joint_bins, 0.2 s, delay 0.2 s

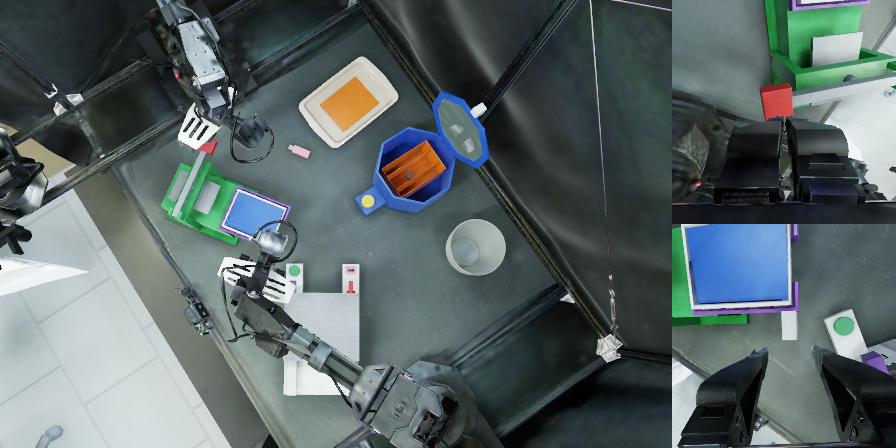R joints 24 17 3 -24 57 94, -133 -4 119, 21 36 -91, 55 -81 -19, 42. L joints -6 -29 36 -17 80 -33, -85 273 205, -30 -2 -96, -83 -48 27, 0. Camera -63 -163 1283, 10 12 -99, 83 -56 1

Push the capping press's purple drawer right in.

128 128 128 128 128 128 163 128 128 128 128 128 128 0
